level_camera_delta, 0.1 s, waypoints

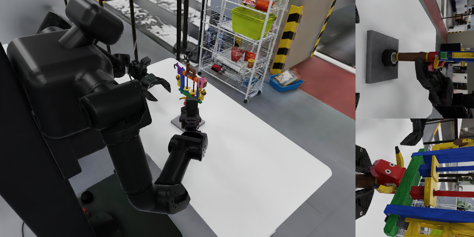R 67 814 937, 2 27 96, 100 -1 -1, 22. L -48 848 1044, 70 31 -64, -68 0 -74, 94. Camera 924, 1 69 73, 100 -1 0

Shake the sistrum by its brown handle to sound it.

R498498500501500501478 L500499499500500500500
